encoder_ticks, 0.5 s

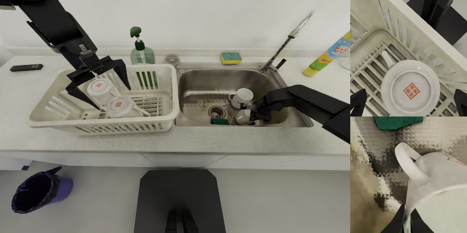R joints -40 53 56 -68 -33 58 51, 509 -400 -121, 1 0 -100, 96 -27 1, 6. L joints 110 -47 -118 99 28 -76 16, 441 203 161, -37 -37 -85, -72 69 1, 100. Torso joints 78. Base. Camera 220 24 413, 51 -1 -86, -2 -100 0
1597,2645,2690,1278,1676,2710,2632,6,3304,1514,710,3180,2369,1186,2226,100,78,0,0,2048

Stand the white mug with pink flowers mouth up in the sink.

1599,2642,2691,1286,1676,2708,2634,40,3267,1512,693,3202,2369,1257,2155,100,78,0,0,2048
